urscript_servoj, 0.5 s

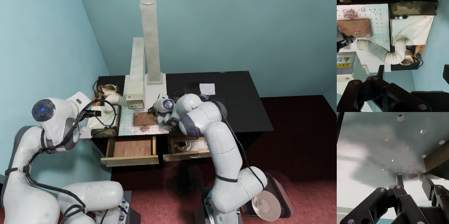R joints 26 52 -3 -100 -35 191 30, 673 75 14, 52 32 -79, -51 86 1, 35. L joints 1 -64 7 -159 6 127 4, 354 360 425, 52 3 -85, 1 100 4, 88. Camera -139 -8 1150, 56 -2 -83, -4 -100 0
servoj([0.4515, 0.9113, -0.0482, -1.7378, -0.6187, 3.3363, 0.5280]) # right
rq_move(154) # right
servoj([0.0191, -1.1175, 0.1250, -2.7821, 0.1067, 2.2203, 0.0765]) # left
rq_move(0) # left

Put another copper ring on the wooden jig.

servoj([0.4491, 0.9063, -0.0457, -1.7441, -0.6192, 3.3276, 0.5166]) # right
rq_move(165) # right
